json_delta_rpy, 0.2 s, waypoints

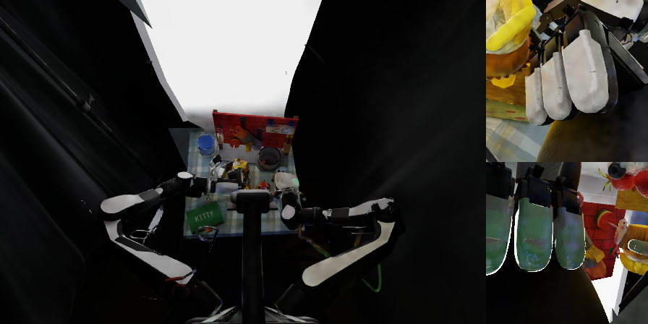R 373 -97 53, 23 73 -64, -96 29 0, 90, tips 44 137 70, 56 23 87, 27 85 -5, 45 78 -12, 57 81 -32. L 440 34 135, 68 -37 -64, -48 -88 0, 57, tips 35 -114 75, 39 -34 83, 18 -76 6, 34 -76 -8, 48 -75 -21. Camera -30 3 1076, 47 2 -88, 1 -100 -1

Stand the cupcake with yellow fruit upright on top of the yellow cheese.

{"right": {"position": {"x": 0.1, "y": -0.1, "z": 0.1}, "grip": 0.99, "thumb": {"thumb_x": 0.2, "thumb_y": -0.8, "thumb_z": 0.1}, "index": {"index_x": 0.0, "index_y": 0.2, "index_z": 0.0}}, "left": {"position": {"x": -1.1, "y": -0.3, "z": -11.5}, "rotation": {"roll": 0.0, "pitch": 0.5, "yaw": 0.0}, "grip": 0.14, "thumb": {"thumb_x": 0.0, "thumb_y": -0.2, "thumb_z": 0.0}, "middle": {"middle_x": -0.1, "middle_y": 0.0, "middle_z": -0.1}, "little": {"little_x": 0.0, "little_y": 0.0, "little_z": 0.1}}}
